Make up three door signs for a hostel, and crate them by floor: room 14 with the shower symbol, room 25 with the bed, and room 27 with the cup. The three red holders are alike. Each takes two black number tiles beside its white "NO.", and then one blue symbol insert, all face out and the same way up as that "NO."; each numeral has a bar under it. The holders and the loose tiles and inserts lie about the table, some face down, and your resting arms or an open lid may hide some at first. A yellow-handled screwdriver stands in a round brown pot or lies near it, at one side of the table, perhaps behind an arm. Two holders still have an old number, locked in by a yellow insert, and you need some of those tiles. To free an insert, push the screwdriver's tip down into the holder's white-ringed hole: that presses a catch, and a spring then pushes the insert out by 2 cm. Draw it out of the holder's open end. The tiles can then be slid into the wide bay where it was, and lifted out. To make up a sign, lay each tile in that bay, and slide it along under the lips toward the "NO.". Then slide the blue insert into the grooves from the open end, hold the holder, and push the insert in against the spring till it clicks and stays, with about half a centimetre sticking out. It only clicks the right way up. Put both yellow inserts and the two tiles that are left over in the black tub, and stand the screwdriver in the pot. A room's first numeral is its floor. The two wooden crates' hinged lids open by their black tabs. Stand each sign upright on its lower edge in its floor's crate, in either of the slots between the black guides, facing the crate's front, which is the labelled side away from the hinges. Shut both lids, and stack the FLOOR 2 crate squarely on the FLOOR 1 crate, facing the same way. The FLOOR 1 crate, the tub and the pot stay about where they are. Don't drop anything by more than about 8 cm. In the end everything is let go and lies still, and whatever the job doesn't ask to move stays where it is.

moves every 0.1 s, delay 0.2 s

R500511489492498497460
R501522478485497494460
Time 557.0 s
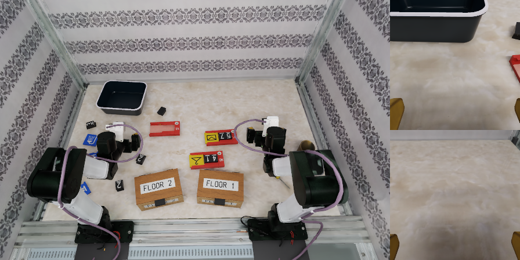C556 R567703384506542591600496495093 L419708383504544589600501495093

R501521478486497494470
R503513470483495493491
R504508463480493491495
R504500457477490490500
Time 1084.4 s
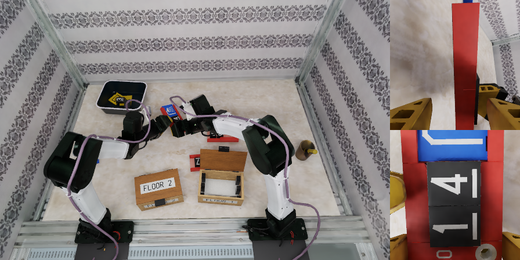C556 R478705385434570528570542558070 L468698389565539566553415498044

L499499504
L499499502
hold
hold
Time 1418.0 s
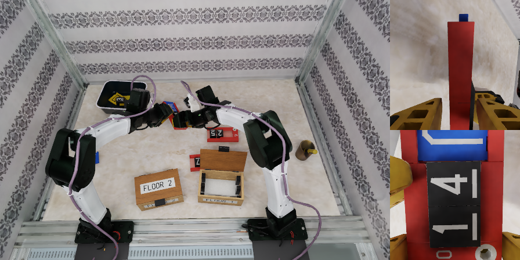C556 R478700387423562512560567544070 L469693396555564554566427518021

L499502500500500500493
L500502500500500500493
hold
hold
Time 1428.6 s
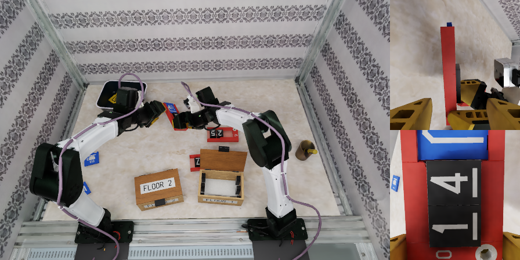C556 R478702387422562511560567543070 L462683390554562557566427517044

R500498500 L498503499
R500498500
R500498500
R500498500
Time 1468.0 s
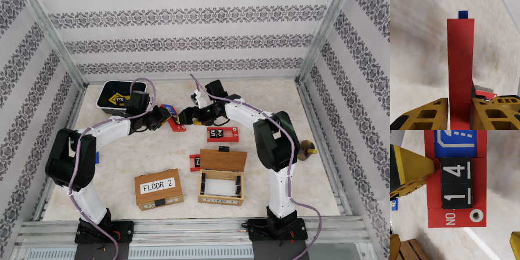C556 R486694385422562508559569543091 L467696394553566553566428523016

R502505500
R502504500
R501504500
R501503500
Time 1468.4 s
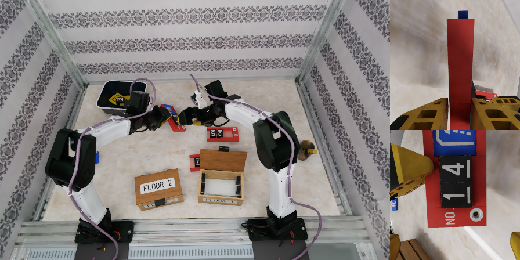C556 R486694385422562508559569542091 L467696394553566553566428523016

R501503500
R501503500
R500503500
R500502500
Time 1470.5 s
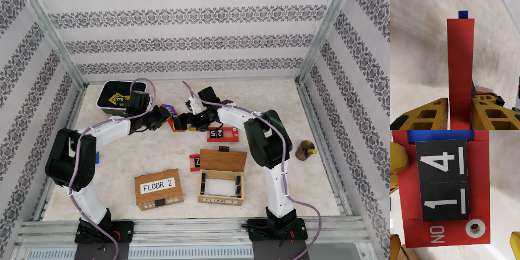C556 R480703384423564505560569540091 L467696394553566553566428523016

R487496508505500503500
R488495509505500503500
R491492510505500503500
R492489510505500503500
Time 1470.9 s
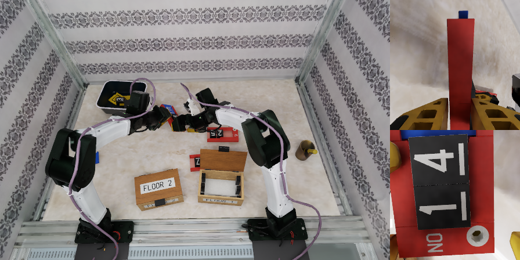C556 R478705383424565504560569540091 L467696394553566553566428523016

R493487511506500504500
R493487510506500504500
R493488510506500504500
R494489509505500503500
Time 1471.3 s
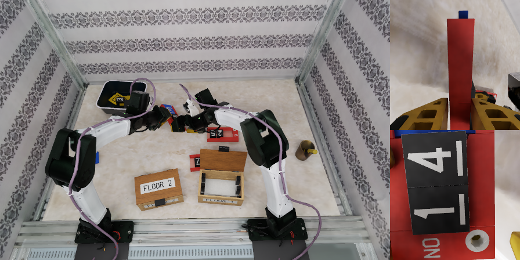C556 R478706383424564504560569540091 L467696394553566553566428523016

R495491507504500502500
R497495503
hold
hold
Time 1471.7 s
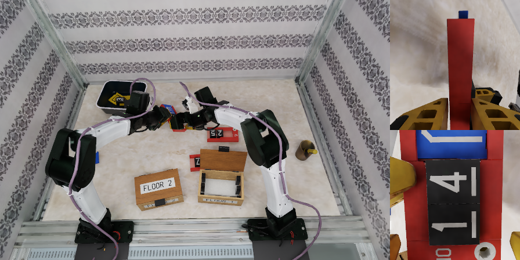C556 R476702386422562507558569544091 L467696394553566553566428523016

R501502499
R501502499
R501502499
R501502499
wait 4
R501501499499500500469
R501501499499500500469
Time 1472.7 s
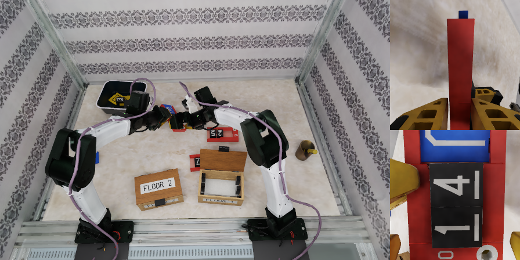C556 R476702386422562507558568544091 L467696394553566553566428523016

R501501499499500500484
R500500498499500501490
R500501498499500501490
R500500498499500501490
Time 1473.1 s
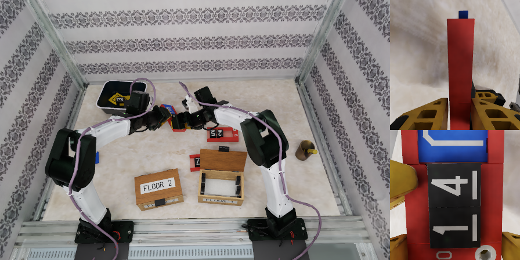C556 R476703386422562508559568544070 L467696394553566553566428523016

R500500498
R500500498
R501501498 L501500500500500500522
R501500498 L501500500500500500522
L500500501500499500515
R499494502 L499502501
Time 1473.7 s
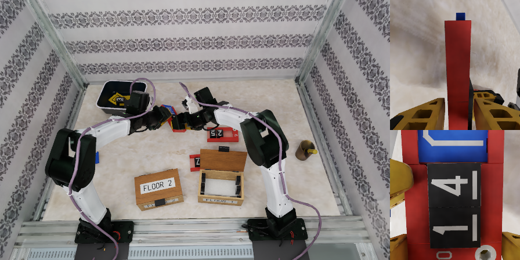C556 R476704386422562507559569542070 L467695394553566553566428522029

R498493503 L499503500
R498493503 L499503500
R498493503 L492501493497499502500
R498493503 L485498487496499502500
R499493503 L480490480496499502500
R499494503 L477487476496500502500
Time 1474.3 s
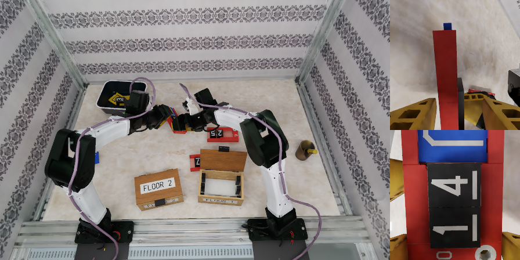C556 R477704385422563507559569541070 L467694394554565554566428522036

R499494503 L477490475495500503500
R498495502 L483499478494501503500
R499497500 L486505482495500503508
L487508485495500503508
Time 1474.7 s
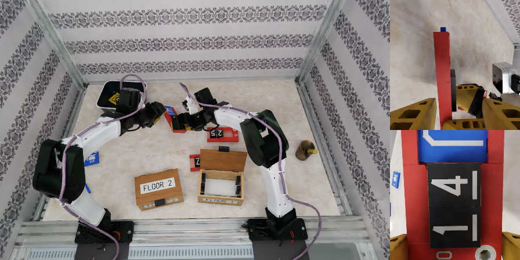C556 R476703386422562507559569542070 L462685391553563557565427521036

L488507487496499503500
L492509491497500502500
L497513494497500502500
L500518496496501503500
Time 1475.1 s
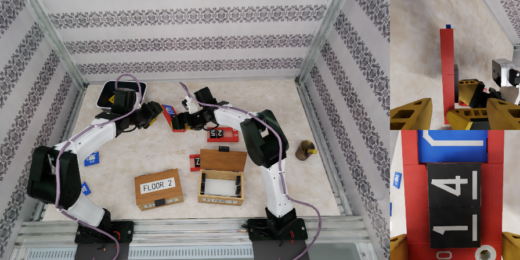C556 R476703386422562507558569543070 L459682388552563558565427521044

L502519498496501502500
L504519500496501502500
L503520501496501502500
L502520501496501502500
L502519501496501502500
L502517500497501502500
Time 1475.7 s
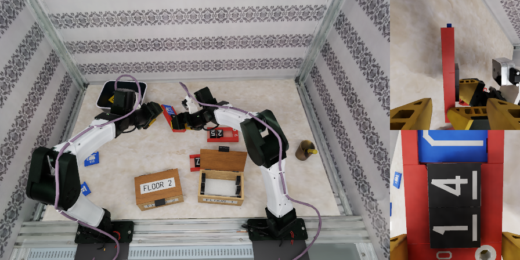C556 R476703386422562507558569543070 L459683388552563558565427522044

L502517500497501502500
L502517500497501502500
L502516499497501502500
L501511498498501502500
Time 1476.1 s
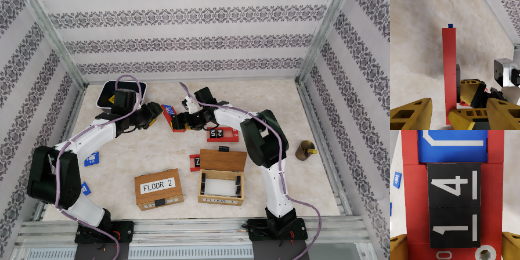C556 R476703386422562507558569543070 L459685389552564557565427523044

L501506498
L500503499
L499502499
L499502500
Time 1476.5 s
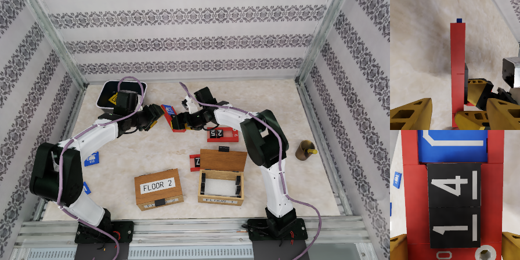C556 R476703386422562507558569543070 L460687388552565555566428523044

hold
hold
hold
hold
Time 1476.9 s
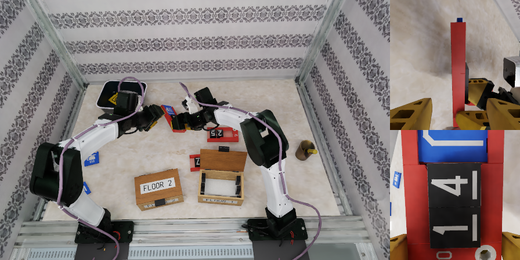C556 R476703386422562507558569543070 L460688388552566555566429523044

hold
L504503505
L509507509500500499500
L513510511
L512507513500500499500
L511500514
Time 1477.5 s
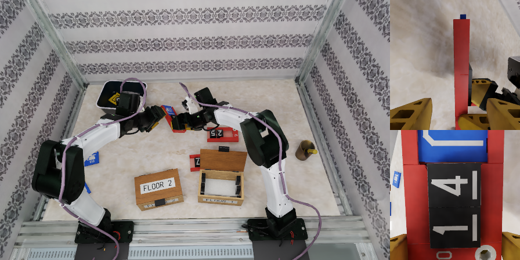C556 R476703385422562507558569543070 L462692389552567553567430523044

L509495515502499498500
L507489515503498497500
L506488514503498497500
L506489513503498497500
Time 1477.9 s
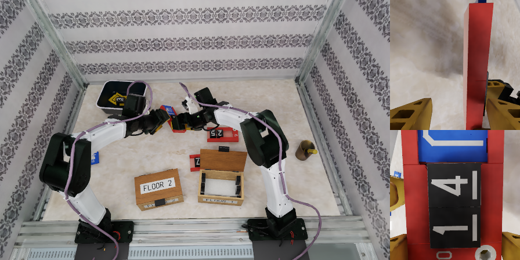C556 R476703385422562507558569543070 L464697389552569550568431524044

L508491513502498498500
L508493513502498498500
L507491513502498498500
L504489512502497497500
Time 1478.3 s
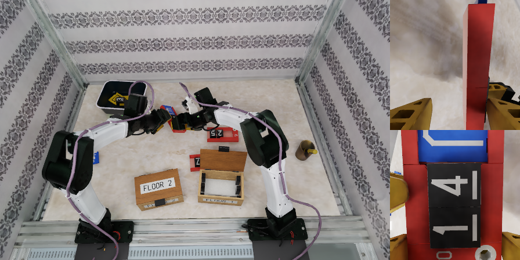C556 R476703385422562507558569543070 L465698391552569550568431524044

L503486511502497497500
L502485510503497497500
L502486510503498497500
L502486510502498497500
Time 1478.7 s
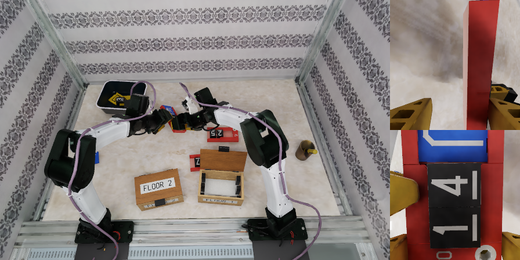C556 R476703385422562507558569543070 L466699391553569550568431524044

L502487509502498498500
L501492506
hold
L499503499
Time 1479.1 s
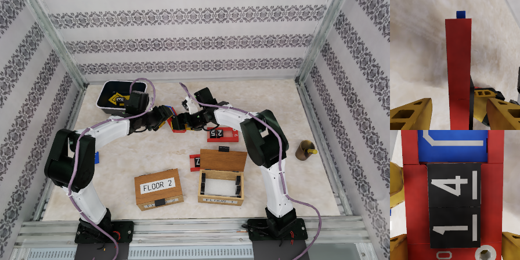C556 R476703385422562507558569543070 L467695394553566553566429522044

L499503499
L499503499
L499503499
L499502499
L499502499
L499501499
L499502499
L499501499
L499501499499500500464
L499501499499500500464
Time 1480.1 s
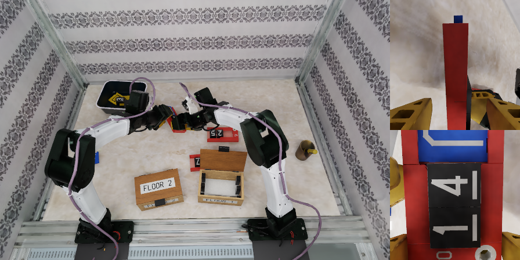C556 R476703385422562507558569543070 L467695394553566553566429523044

L499501499499500500481
L500500499500500500493
L501500499500500500493
L500500499500500500493
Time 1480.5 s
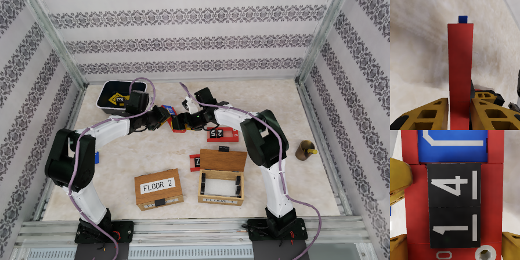C556 R476703386422562507558569543070 L467696394552567553566429524016

hold
hold
R500500501500500500522
R500500501500500500522
R500500501500500499515
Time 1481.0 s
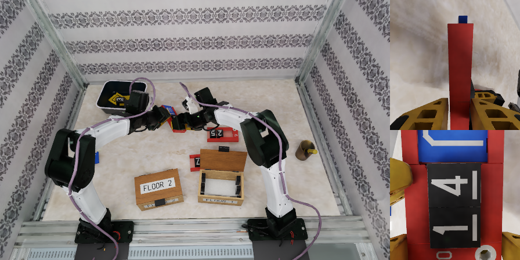C556 R476703386422562507558569543076 L467696394552567552567429524016

L501498501
L501498501
L501498501
R511497497499499498500 L501498501
R522493494497499498500 L501498501
R531484491495500497500 L497496497500501500490
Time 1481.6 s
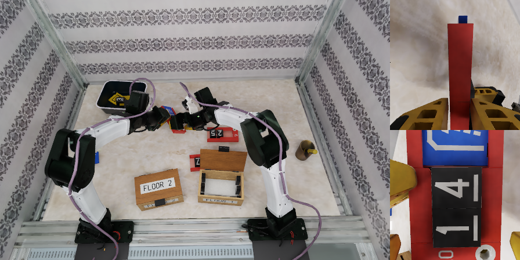C556 R476703385422562507558569543091 L466696393552568552567430525016

R539478491493502498500 L493495493
R538480488492502497500 L490494489498501500490
R527484491492503498500 L494489493
R517490494492503498500 L497480500500503499490
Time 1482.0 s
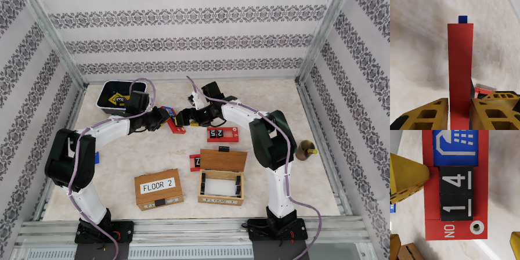C556 R486693386422562509559569542091 L466698392551569551567431526016

R510492498493503498500 L501473505502504498490
R506491502494503499500 L504469508503504497490
R505493502495503500500 L505471508504504497490
R501501500495502500500 L507476507503505497490
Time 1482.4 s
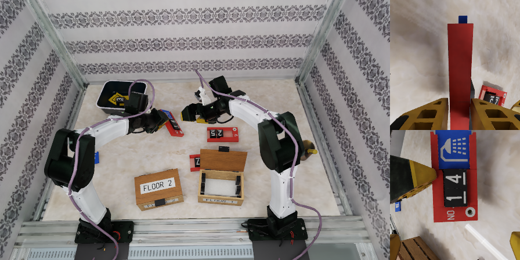C556 R489689386423563509561569539091 L464697392550571549568432529016

R498507497495501499500 L507482506502505498490
R495508497495501499500 L508482507502505498490
R493510498496501500500 L509485508502505498490
R491511498496501500500 L510488507501505498490
